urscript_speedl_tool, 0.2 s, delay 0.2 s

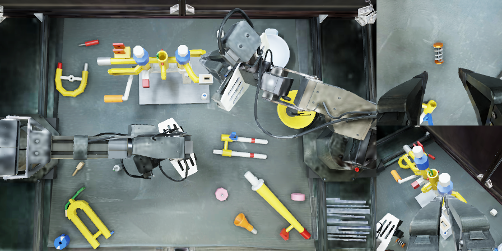R 43 544 177, -72 54 44, 55 6 83, 0. L -5 791 2, 1 100 0, -43 0 90, 43. Camera 857, 2 100 8, 100 -2 0

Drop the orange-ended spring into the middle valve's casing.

speedl(in_tool([0.000, 0.001, 0.000, 0.00, 0.00, 0.00]), a=5) # right
rq_move(255) # right
speedl(in_tool([-0.003, -0.008, 0.062, 0.02, -0.03, 0.08]), a=5) # left
rq_move(82) # left
